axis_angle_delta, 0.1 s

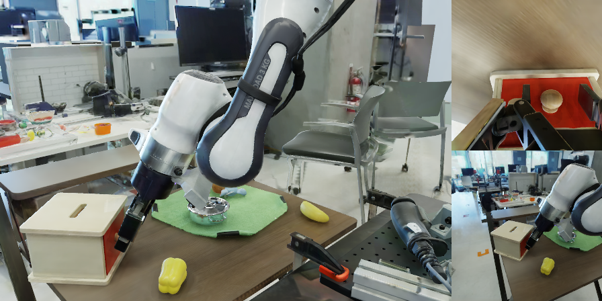R 626 305 57, 31 32 -90, -70 71 2, 56. Camera -2 617 448, 71 -64 -30, -67 -74 0

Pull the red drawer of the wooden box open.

position: 0.4 0.1 -0.1; rotation: -0.31 -0.93 -0.18 1.1; gripper: 5.6
